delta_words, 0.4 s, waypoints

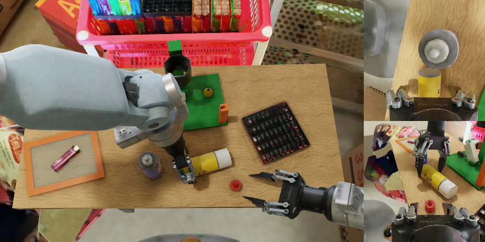R 119 792 125, -78 57 27, 33 1 94, 49. L -15 823 175, 24 95 -20, -26 26 93, 79. Camera 1364, -4 94 34, 100 4 0

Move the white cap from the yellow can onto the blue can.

R right 0 tipaway 0 open 1 L down 1 tipaway 0 close 41
